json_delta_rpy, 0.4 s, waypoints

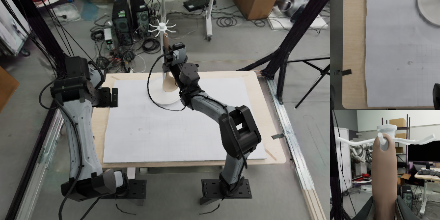R 499 30 353, 88 41 25, 42 -91 0, 20. L 270 273 312, 48 0 -88, 2 -100 1, 98. Camera -128 35 897, 51 1 -86, 0 -100 -1

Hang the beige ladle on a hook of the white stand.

{"right": {"position": {"x": -0.2, "y": -1.4, "z": -2.7}, "rotation": {"roll": 1.5, "pitch": -2.9, "yaw": -0.4}, "grip": 0.00}}
